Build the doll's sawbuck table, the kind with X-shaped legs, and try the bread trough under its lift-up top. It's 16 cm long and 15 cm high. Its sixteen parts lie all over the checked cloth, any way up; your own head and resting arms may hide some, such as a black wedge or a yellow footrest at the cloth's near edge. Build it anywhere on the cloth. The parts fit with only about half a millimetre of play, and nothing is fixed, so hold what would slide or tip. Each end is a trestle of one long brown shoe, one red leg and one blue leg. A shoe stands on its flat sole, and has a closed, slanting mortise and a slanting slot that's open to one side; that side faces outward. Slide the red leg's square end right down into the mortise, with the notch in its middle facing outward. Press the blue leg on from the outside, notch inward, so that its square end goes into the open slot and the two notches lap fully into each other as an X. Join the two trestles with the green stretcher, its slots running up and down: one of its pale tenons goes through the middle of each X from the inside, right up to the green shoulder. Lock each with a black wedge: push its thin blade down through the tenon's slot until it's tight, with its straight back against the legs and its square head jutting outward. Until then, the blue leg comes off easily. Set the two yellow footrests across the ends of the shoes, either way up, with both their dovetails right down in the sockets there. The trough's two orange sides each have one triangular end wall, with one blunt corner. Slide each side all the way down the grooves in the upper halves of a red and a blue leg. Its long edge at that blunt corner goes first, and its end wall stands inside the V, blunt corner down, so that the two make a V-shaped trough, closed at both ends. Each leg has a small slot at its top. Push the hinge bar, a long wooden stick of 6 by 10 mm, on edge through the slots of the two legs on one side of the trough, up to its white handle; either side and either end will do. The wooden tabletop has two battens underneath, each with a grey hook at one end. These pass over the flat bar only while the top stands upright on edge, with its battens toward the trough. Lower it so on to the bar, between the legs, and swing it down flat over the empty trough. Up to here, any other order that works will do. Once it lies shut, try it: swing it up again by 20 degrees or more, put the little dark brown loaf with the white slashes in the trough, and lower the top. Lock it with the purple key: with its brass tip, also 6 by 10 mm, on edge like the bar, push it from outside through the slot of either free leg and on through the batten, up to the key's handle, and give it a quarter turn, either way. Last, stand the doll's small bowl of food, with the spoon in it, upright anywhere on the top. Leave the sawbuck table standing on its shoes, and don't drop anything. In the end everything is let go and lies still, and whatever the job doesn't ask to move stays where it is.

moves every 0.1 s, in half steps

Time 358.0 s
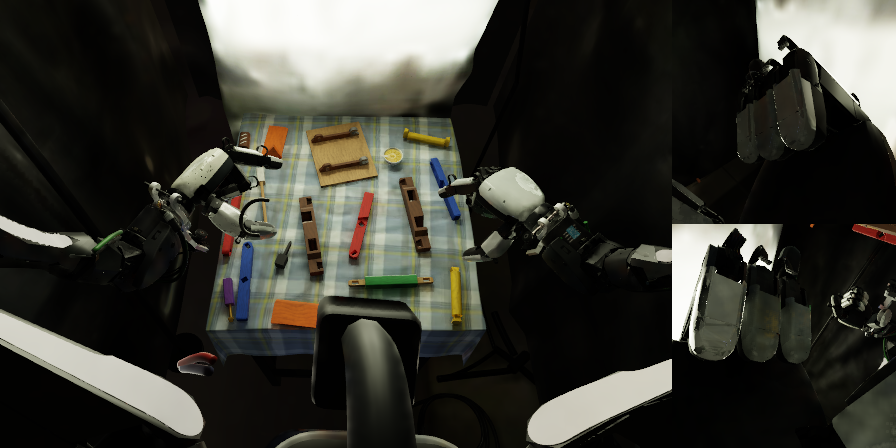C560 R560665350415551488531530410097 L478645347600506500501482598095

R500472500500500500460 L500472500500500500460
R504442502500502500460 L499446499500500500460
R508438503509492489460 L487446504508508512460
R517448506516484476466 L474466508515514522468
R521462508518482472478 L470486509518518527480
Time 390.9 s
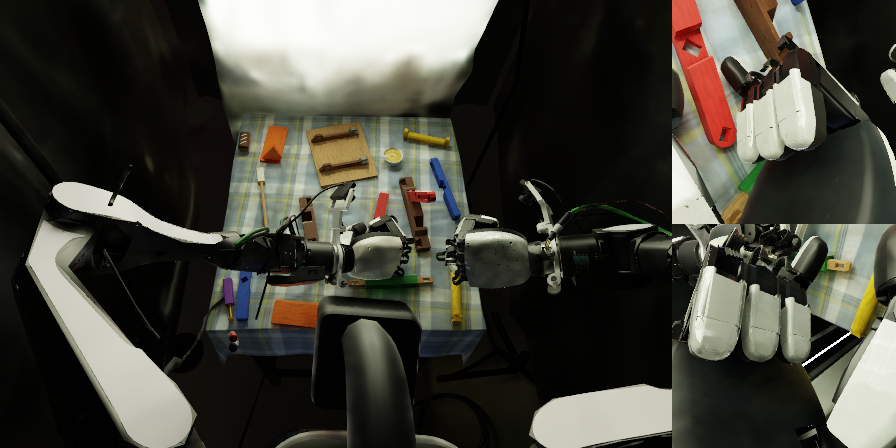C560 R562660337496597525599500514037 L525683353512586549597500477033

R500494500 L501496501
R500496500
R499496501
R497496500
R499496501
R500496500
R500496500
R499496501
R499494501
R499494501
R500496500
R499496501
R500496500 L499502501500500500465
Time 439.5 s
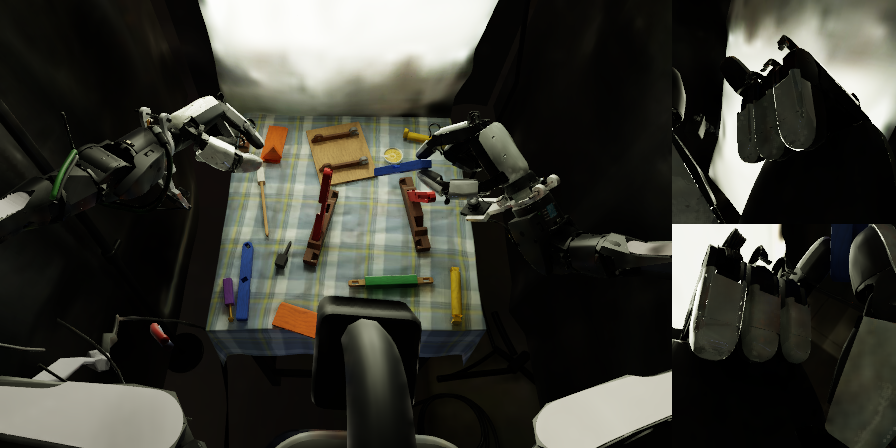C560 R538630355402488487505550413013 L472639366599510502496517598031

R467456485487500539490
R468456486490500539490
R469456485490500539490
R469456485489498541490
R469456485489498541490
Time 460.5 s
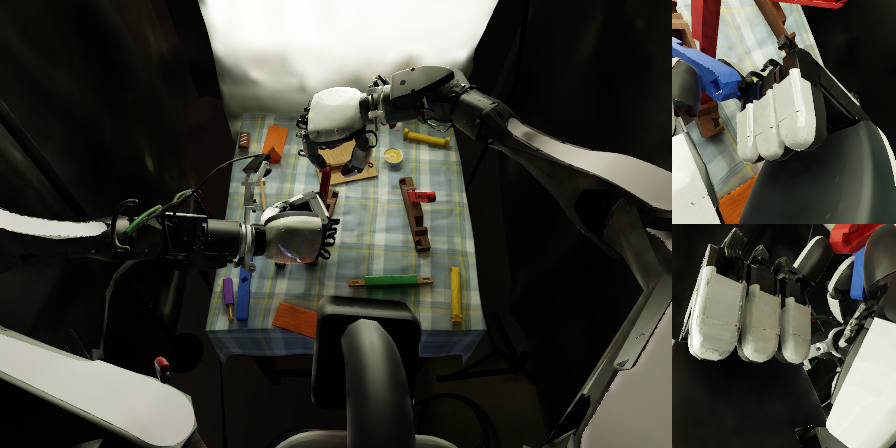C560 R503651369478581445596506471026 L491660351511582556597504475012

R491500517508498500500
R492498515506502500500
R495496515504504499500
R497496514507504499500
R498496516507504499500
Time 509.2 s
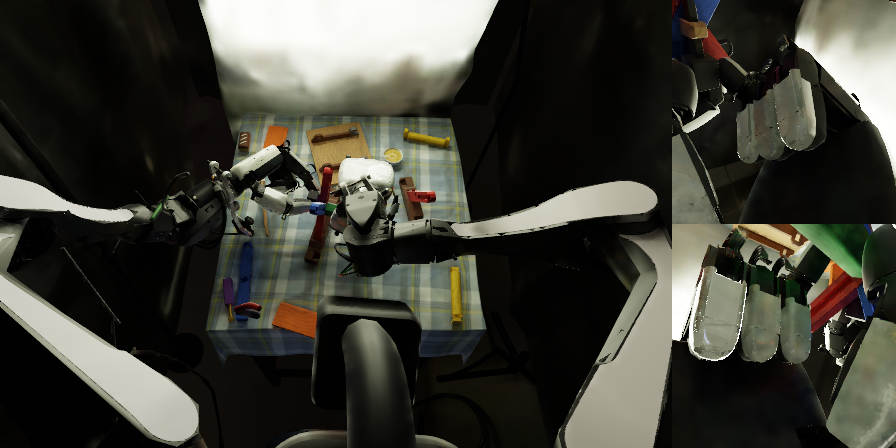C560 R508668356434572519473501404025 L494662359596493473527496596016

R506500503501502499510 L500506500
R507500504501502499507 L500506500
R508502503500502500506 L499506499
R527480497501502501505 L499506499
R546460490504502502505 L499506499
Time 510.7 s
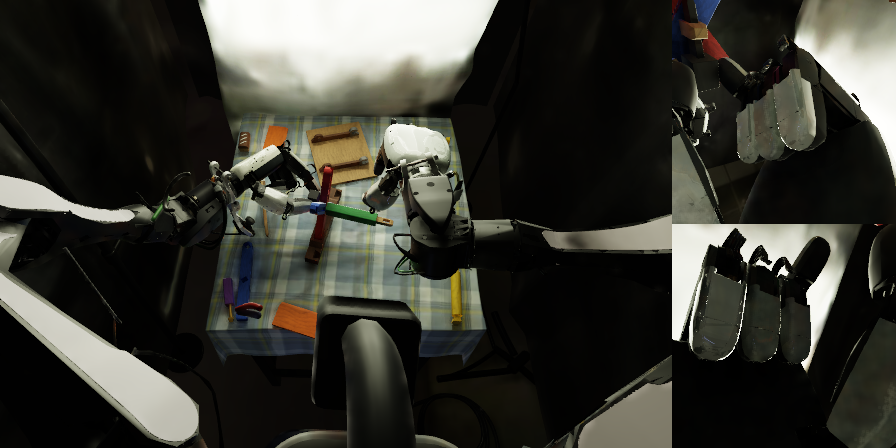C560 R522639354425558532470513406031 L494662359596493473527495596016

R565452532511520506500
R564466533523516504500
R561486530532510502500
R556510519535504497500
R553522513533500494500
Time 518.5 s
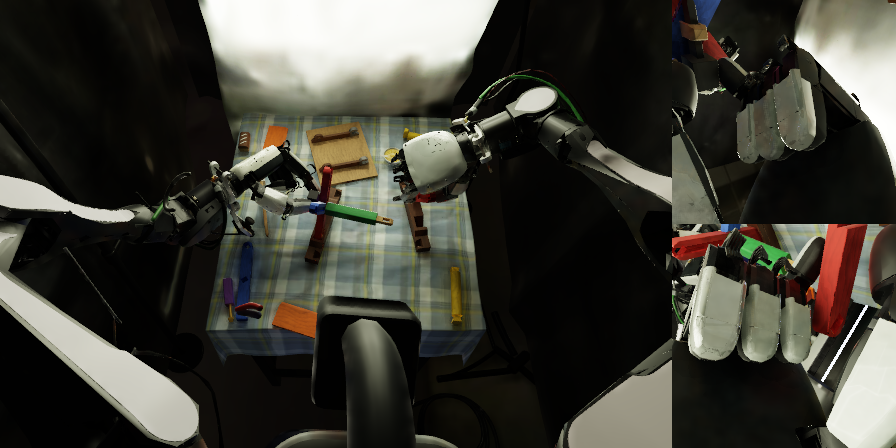C560 R546664362503591458599501511032 L494662359596493473527496596016

R500500500499500499467
R500500500499500499467
R499500501500500500481
R499500501500500500492
R501500501500500500492
R501500501500500500492
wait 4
R493488490500508500492
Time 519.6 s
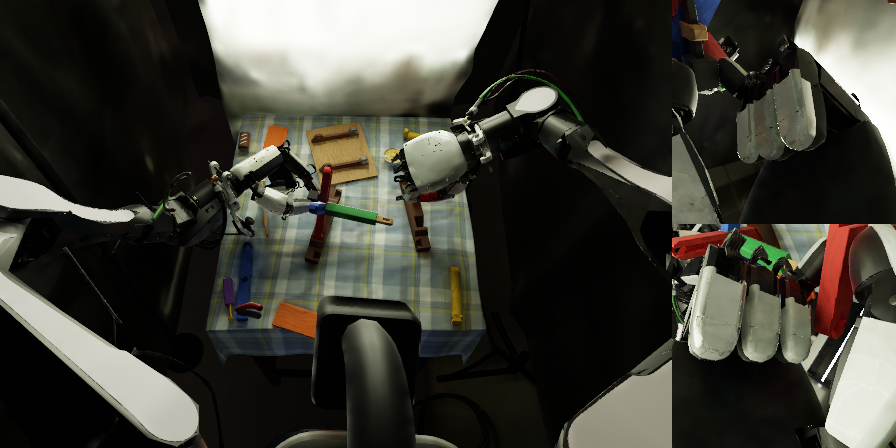C560 R546664362503591458599501510012 L494662359596493473527496596016

R488476478500516500492
R481478463501522501492
R479484454501526501492
R478492450501528501492
R476498451501528501492
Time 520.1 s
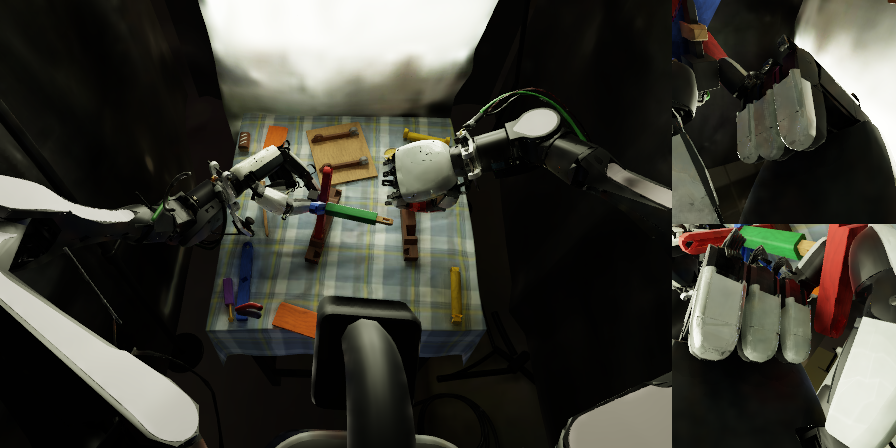C560 R540662355495591459600501490012 L494662359596493473527496596016

R486498464499518501492
R487500468499514501492
R487502471500516500492
R484502468497514500492
R485502470497510500492
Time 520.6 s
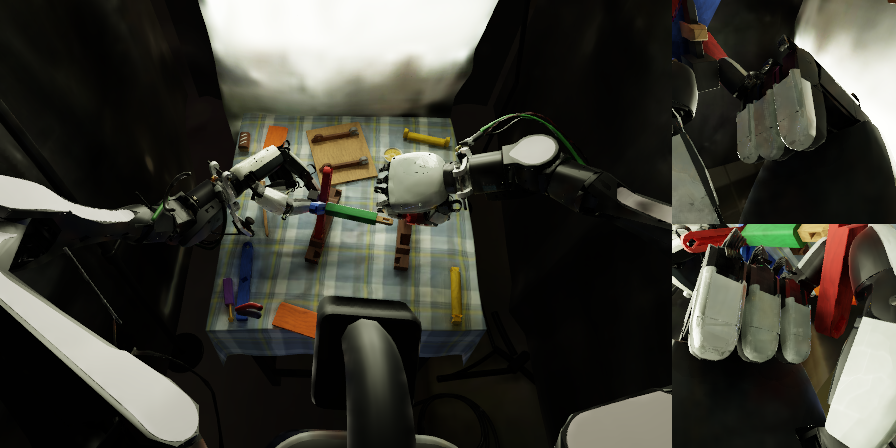C560 R537662349489592461597502476012 L494662359596493473527496596016

R487504477497508500492
R486506480497506500492
R486508480497506500492
R485510478496506501492
R484510477496506501492
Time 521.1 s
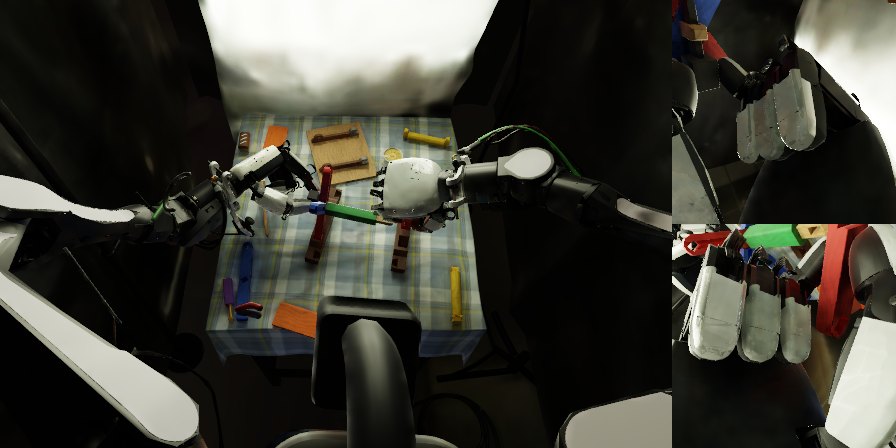C560 R536662348487592463595502469012 L494662359596493473527496596016

R488508481
R491506484
R493504487
R493504487
R493504487
R493504487
R493504487
R493502487
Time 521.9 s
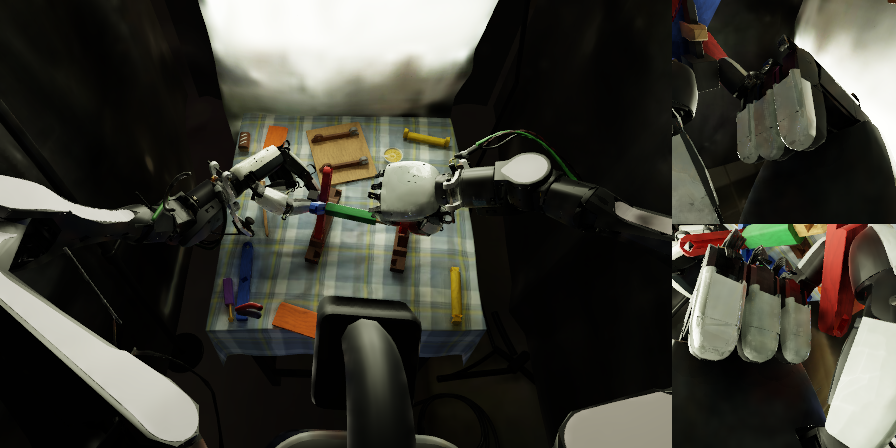C560 R535663346486592463595502468012 L494662359596493473527496596016

R495502491
R497500494
hold
hold
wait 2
R500496503494496503492
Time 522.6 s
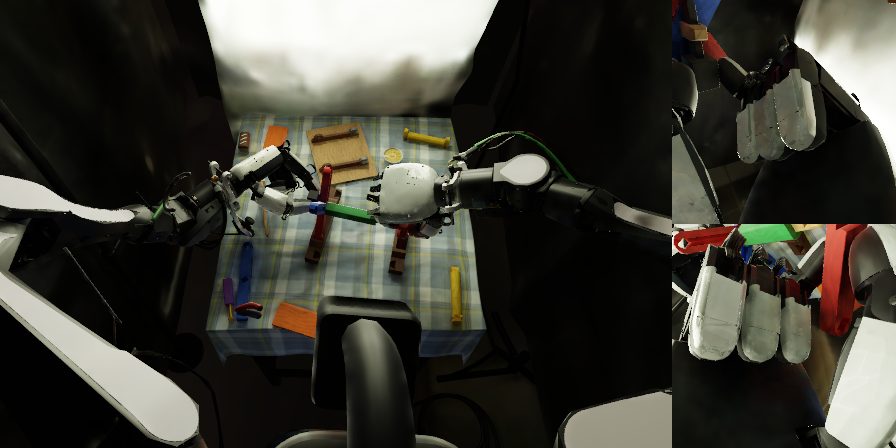C560 R534663345486591461595501469012 L494662359596493473527496596016

R502492511490494504492
R506490519487494504492
R508490523489494502492
R508490523491494503492
R508492523493494501492
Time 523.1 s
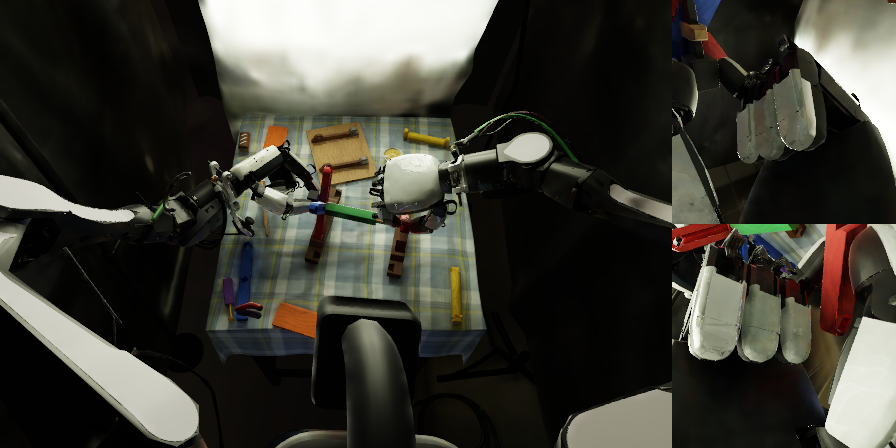C560 R535662346486584448597501475012 L494662359596493473527496596016

R505494520
R504496516
R502498514
R502498511
R502498511
R504498513
R504498513
R504498513
R504498513
R504498513
R504498513
R504498513
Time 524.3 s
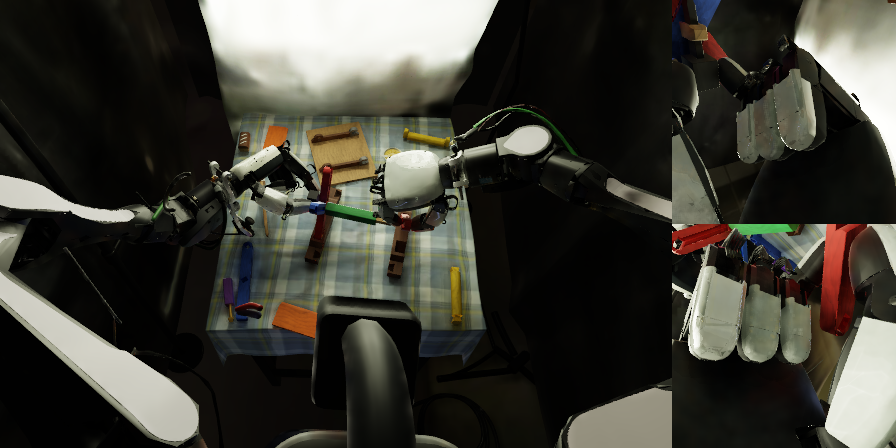C560 R535661346487583446597500476012 L494662359596493473527496596016

R502498511
R501498507
hold
hold
R501500504
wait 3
R503504503
R503510503
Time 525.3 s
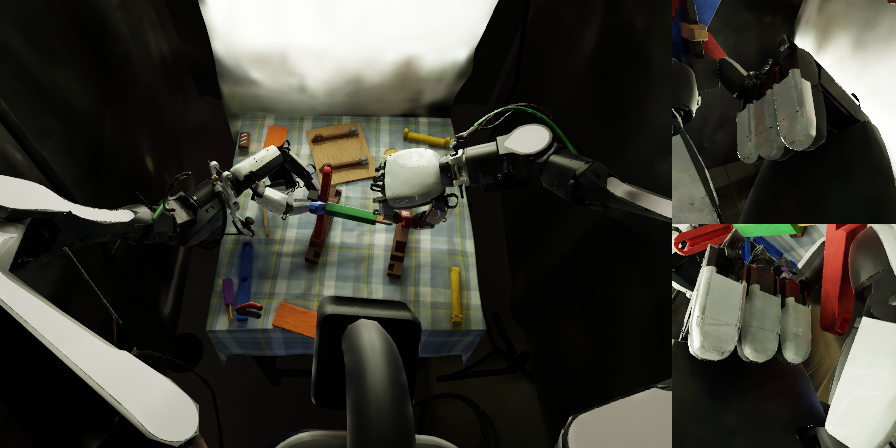C560 R535661347486584447597501476012 L494662359596493473527496596016

R504512504
R504512504
R503514506
R504516507
R507518510
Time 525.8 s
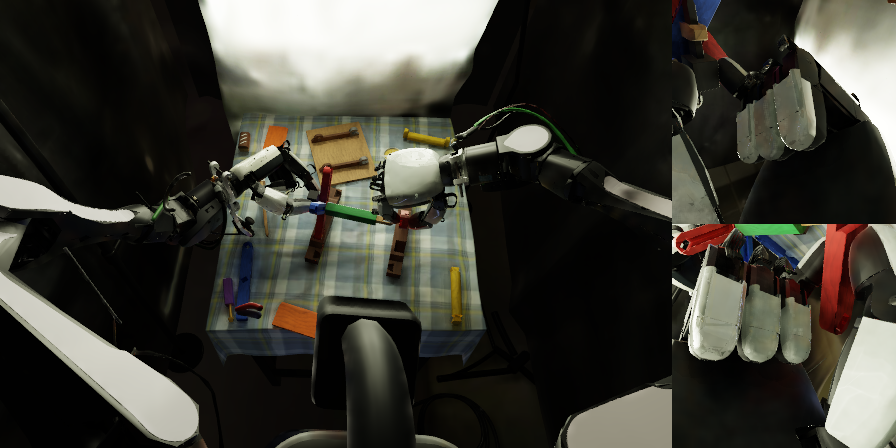C560 R535662347484582446597503476012 L494662359596493473527496596016

R509520513
R511518512
R512516510503502494492
R514514512503502494492
R514512512506502495492
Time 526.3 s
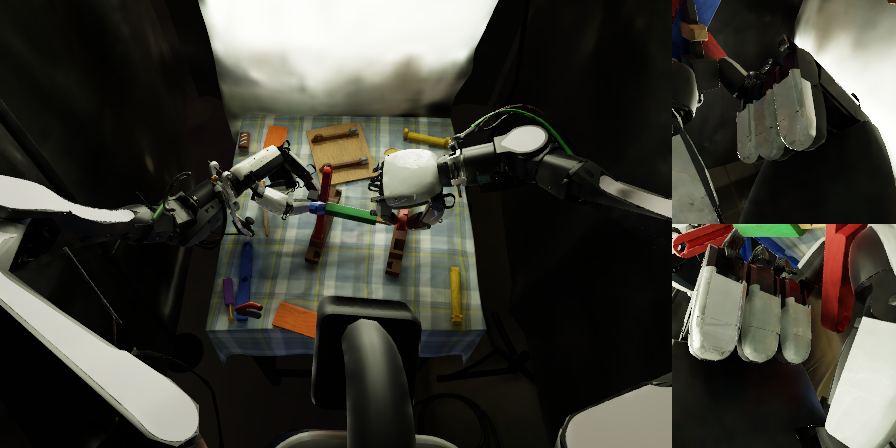C560 R534663348484582445597503477012 L494662359596493473527496596016

R514512512506502495492
R512512510503504494492
R511510509503502494492
R514510509503502494492
R514510509503502494492
R514510509503502494492
R514510509503502494492
R514510509503502494492
R514510509503504494492
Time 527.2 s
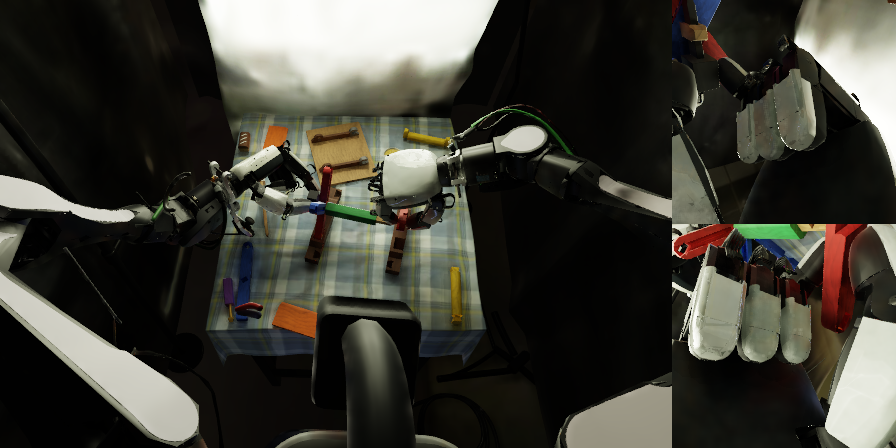C560 R534663348485582445597503477012 L494662359596493473527496596016

R511510509504502496492
R508508506
R507506504
R506504503
R506504503
R506504503
R507504504
R506504503
R506504503
R506502503
R506502503
R506504503
R506502503
R507500504496502501492
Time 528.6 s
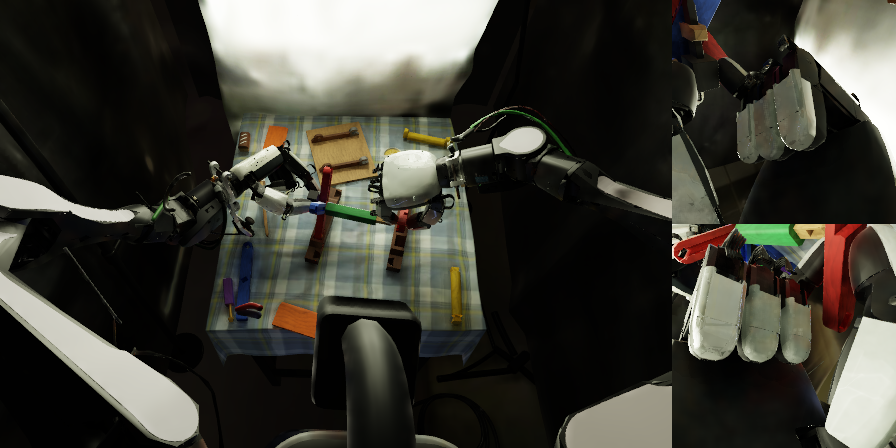C560 R534664348485583446597502477012 L494662359596493473527496596016

R507498504491504503492
R507498504489504505492
R506498503490502507492
R506498503489502505492
R506498500489502505492
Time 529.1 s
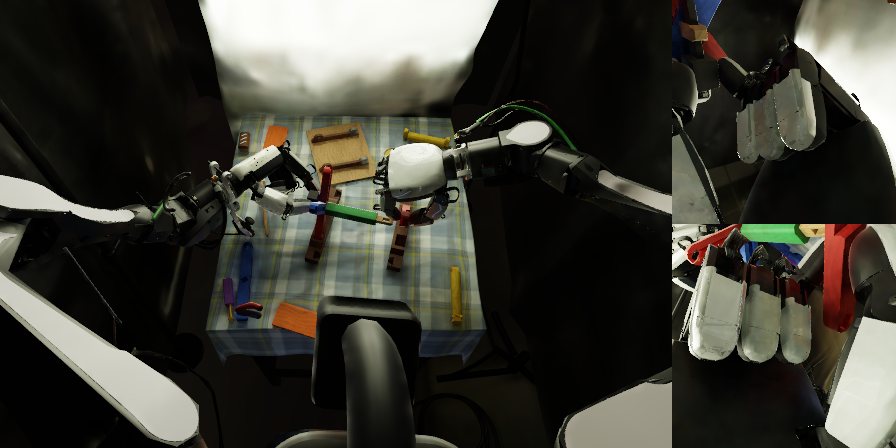C560 R535663350480578441597505475012 L494662359596493473527496596016

R506498500489502505492
R506500500489502505492
R503500497493500504492
R502502496
R502504496
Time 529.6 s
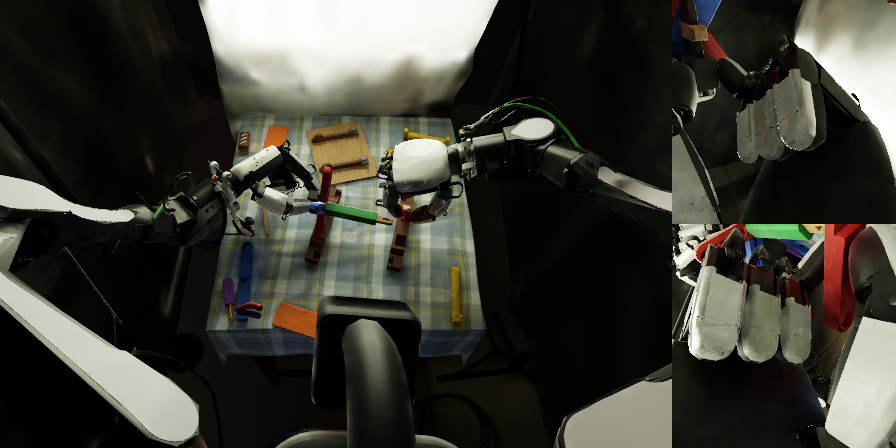C560 R536662351477574437596508473012 L494662359596493473527496596016

R500504494
R500504494
R500504494
R502504496
R503502494
R502502496
R502502496
R502502496
R500502497
R500502497
R499498496497498497492
R499496496494498497492
R497496497
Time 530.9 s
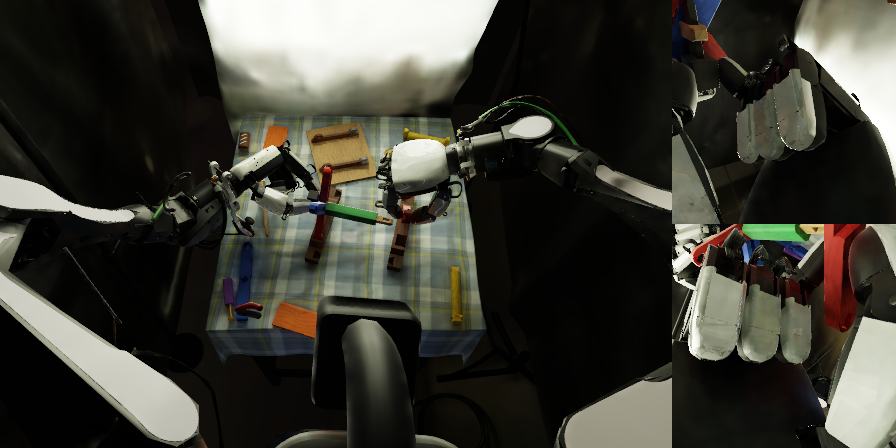C560 R536662350478573436596505474012 L494662359596493473527496596016

R497496497
R499498493
R499502490497498500492
R499502490
R499502490
R499500490
R499500490
R499500490
R499500493
R499500493
R500500492
R499500493
R499500493
R500500492
R497500491
R497500491
R497494494496500501492
R496490496493500504492
R495486494491500505492
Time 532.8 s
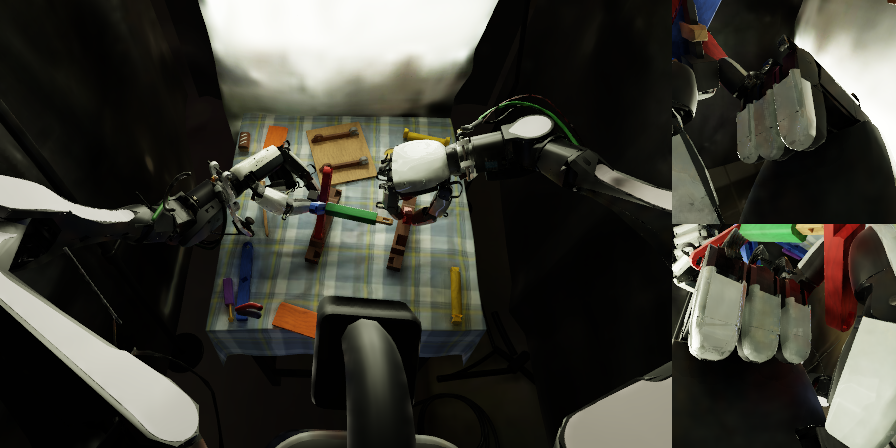C560 R536662350478572434596504473012 L494662359596493473527496596016

R493482496493500507492
R492488491494498505492
R492496486497498506492
R489494486497498506492
R491494487496498504492
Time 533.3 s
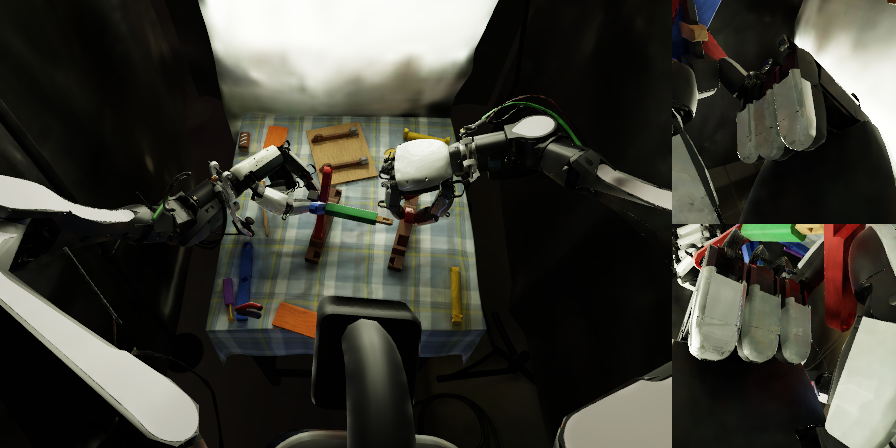C560 R537662350477571433596505472012 L494662359596493473527496596016

R490492490
R490492490
R490492490
R490492490
R490492490
R490492490
R490492490
R492494491
R492494491
R492492491
R490492493
R490492493
R493496496
R496502498500498503492
R497504500
R499506501499500501492
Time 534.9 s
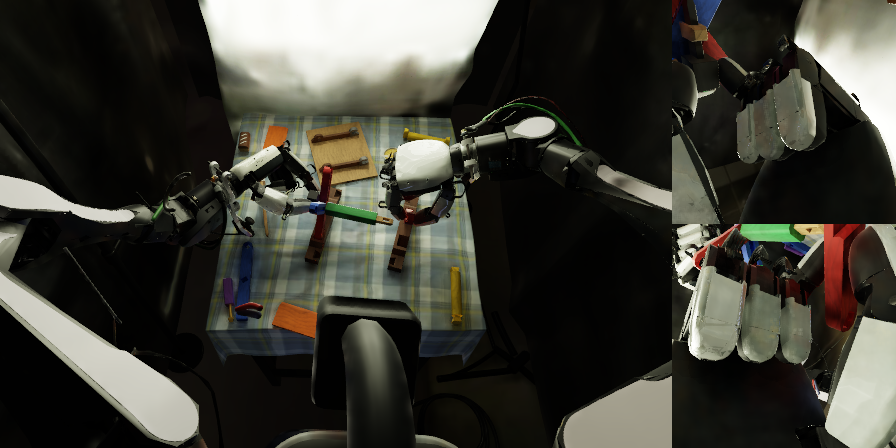C560 R537662350476570432596505472012 L494662359596493473527496596016

R499508501
R499510501
R501510504
R503512506
R503514506503500497492
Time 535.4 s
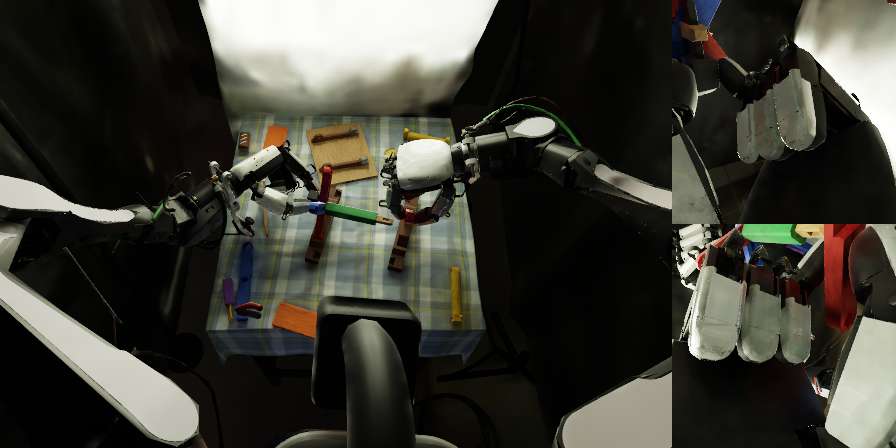C560 R537663350475568431596506471012 L494662359596493473527496596016

R503516509
R504514507
R503512506
R504510504
R503508503
R503508503
R503508503
R503508503
R503508503
R503508503
R503508503
R503506503
R503506503
R503506503
R503506503
R504508504
R504510504
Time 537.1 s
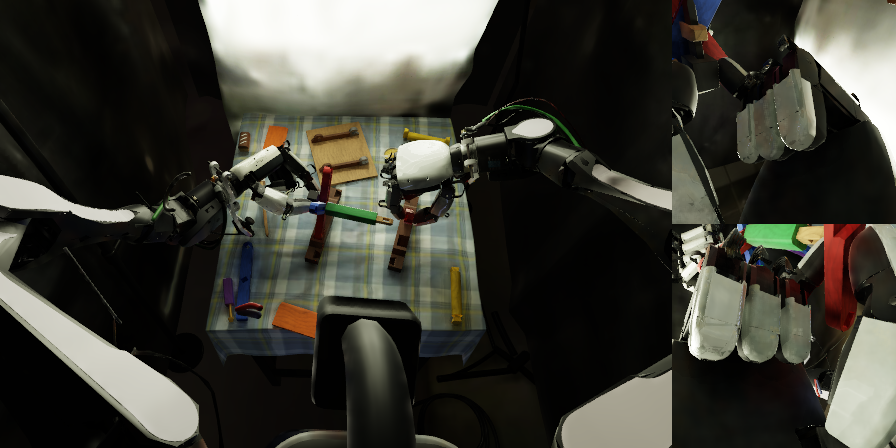C560 R537664351475568431595506471012 L494662359596493473527496596016

R504512507
R504514507
R501506501
R500498497
R499498493
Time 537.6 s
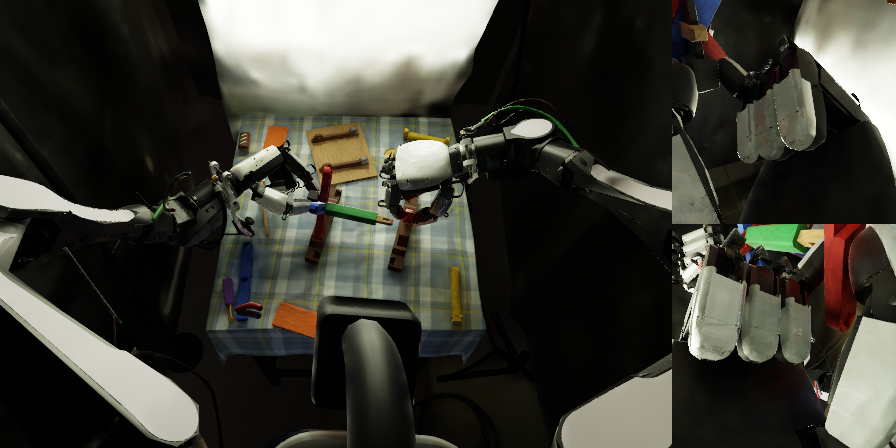C560 R537664351475569432595506471012 L494662359596493473527496596016

R500500489
R499500484
R498500480
R497502476
R495502472497496500492
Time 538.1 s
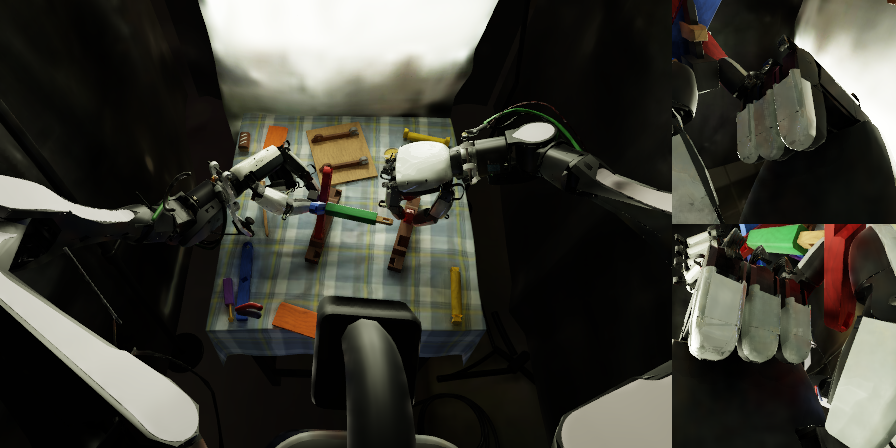C560 R538664351474571435595505468012 L494662359596493473527496596016

R495502474494494500492
R494502476494492500492
R492502477496492501492
R494502479496492501492
R492502477494492500492
R492500477494492500492
R492502477496492501492
